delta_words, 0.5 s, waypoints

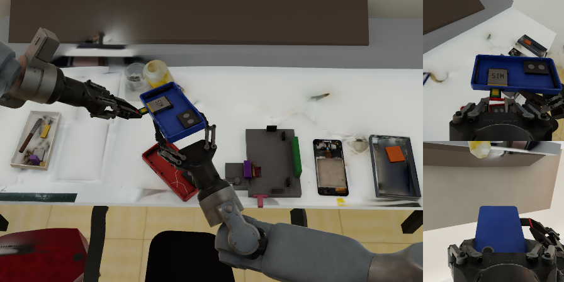R -79 724 536, -46 -27 85, -88 3 -47, 84. L -161 732 545, 71 68 17, 47 -28 -84, 27. Camera 965, 0 84 54, 100 0 0

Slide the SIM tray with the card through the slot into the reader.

R right 0 close 42 L right 13 away 6 tipleft 1 close 27
